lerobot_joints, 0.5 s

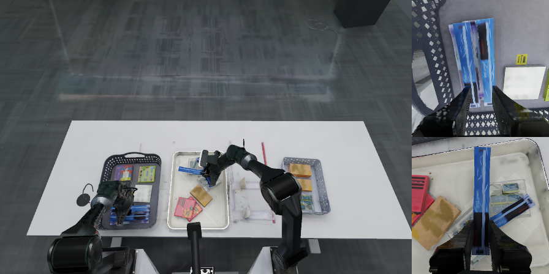R joints 28 116 -74 41 43 -83, 344 -16 60, 4 52 -86, 98 -16 -5, 19. L joints 2 78 -32 -2 48 -85, 185 302 78, 0 1 -100, 100 -5 0, 30. Camera -84 -18 1031, 54 0 -84, -1 -100 -1
{"right_j1.pos": 27.6, "right_j2.pos": 115.7, "right_j3.pos": -74.1, "right_j4.pos": 40.7, "right_j5.pos": 42.6, "right_j6.pos": -83.3, "right_grip.pos": 20, "left_j1.pos": 2.5, "left_j2.pos": 77.7, "left_j3.pos": -32.2, "left_j4.pos": -2.5, "left_j5.pos": 48.2, "left_j6.pos": -85.3, "left_grip.pos": 30}

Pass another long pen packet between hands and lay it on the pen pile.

{"right_j1.pos": 42.5, "right_j2.pos": 106.6, "right_j3.pos": -67.1, "right_j4.pos": 29.4, "right_j5.pos": 35.5, "right_j6.pos": -60.2, "right_grip.pos": 7, "left_j1.pos": -16.2, "left_j2.pos": 81.2, "left_j3.pos": -44.3, "left_j4.pos": -1.4, "left_j5.pos": 55.8, "left_j6.pos": -99.7, "left_grip.pos": 31}
